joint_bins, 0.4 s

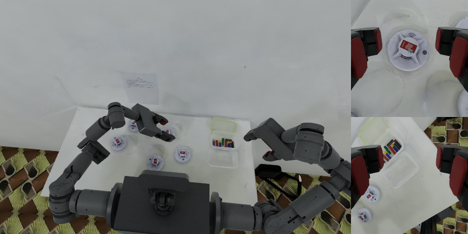R joints 33 42 40 -108 -57 -133 -60, 346 -423 286, 30 0 -95, -65 -73 -21, 106. L joints -141 -87 135 -102 -48 96 -3, 514 48 66, 22 -53 -82, -92 -39 1, 106. Camera -135 -40 1271, 53 4 -85, 9 -100 1

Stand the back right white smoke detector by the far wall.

128 128 128 128 128 128 128 255 133 129 130 127 131 125 129 255
